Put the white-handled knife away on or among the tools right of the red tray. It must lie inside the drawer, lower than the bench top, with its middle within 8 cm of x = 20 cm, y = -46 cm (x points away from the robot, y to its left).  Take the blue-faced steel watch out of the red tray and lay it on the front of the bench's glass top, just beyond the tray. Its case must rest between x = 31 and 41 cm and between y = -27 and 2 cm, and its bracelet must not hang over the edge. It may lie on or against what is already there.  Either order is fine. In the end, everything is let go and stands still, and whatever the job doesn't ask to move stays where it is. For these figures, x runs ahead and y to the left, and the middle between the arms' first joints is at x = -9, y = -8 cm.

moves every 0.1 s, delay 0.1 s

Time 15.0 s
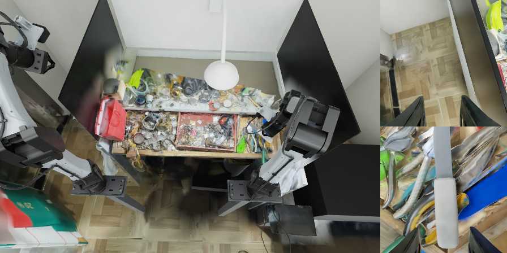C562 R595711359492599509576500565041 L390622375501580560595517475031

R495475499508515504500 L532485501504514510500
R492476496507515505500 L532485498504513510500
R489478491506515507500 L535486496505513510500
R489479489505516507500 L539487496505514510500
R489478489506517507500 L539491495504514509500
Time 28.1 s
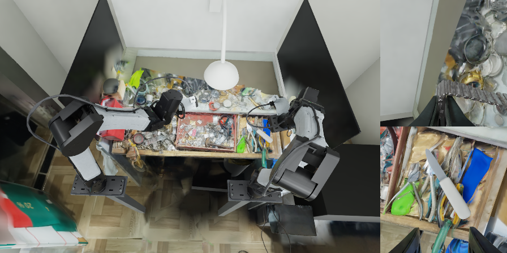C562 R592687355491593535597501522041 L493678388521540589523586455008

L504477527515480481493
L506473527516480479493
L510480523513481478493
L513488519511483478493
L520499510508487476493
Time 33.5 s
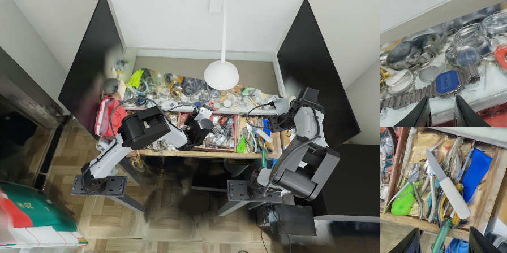C562 R592687355491593535597501522041 L514705386503525597592538487021

L486481495485496483500
L489477497484496478500
L488479499485496478500
L489483500486496480500
L490486500487497483500
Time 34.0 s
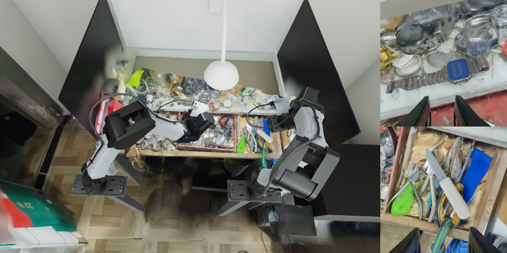C562 R592687355491593535597501522041 L510702383504545589596524484021

L489488499487498486500
L489488499488498487500
L488486499488497487500
L490488499492498490500
L492489500495498493500
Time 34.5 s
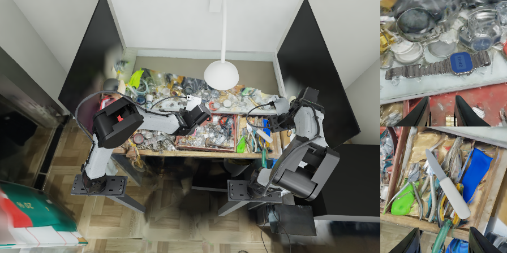C562 R592687355491593535597501522041 L507700382509559580598508483021

L492492500498498496500
L491492501499498497500
L491491502500498498500
L491490502
L492491502
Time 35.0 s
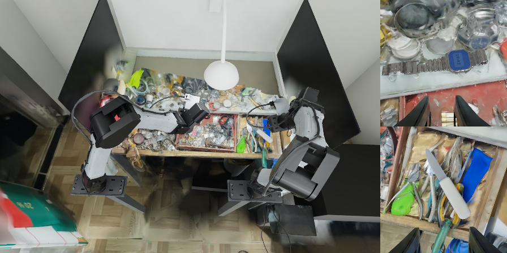C562 R592687355491593535597501522041 L507700381512561578599503483021

L495494501
L496499500
L498501500
hold
hold
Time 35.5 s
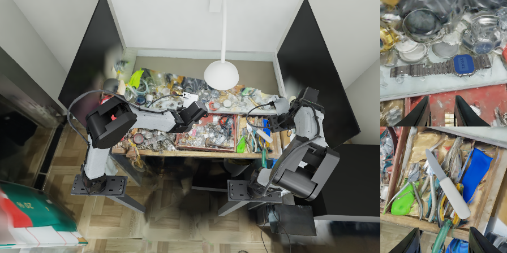C562 R592687355491593535597501522041 L506698382511561578599502484021

hold
hold
hold
hold
hold
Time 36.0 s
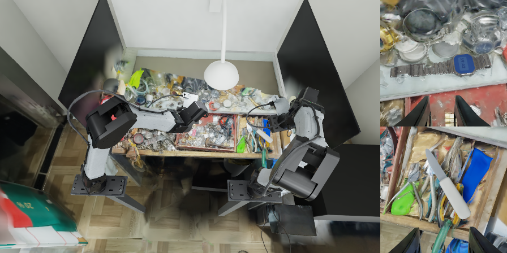C562 R592687355491593535597501522041 L506698382511561578599502484021

hold
hold
hold
hold
hold
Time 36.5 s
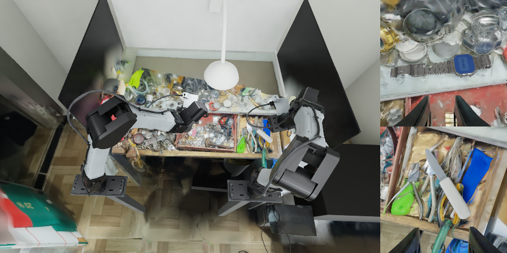C562 R592687355491593535597501522041 L506698382511561578599502484021

hold
hold
hold
hold
hold
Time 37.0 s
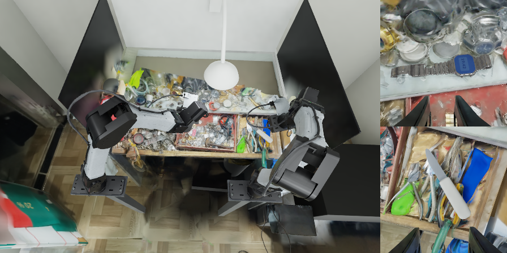C562 R592687355491593535597501522041 L506698382511561579599502484021

done
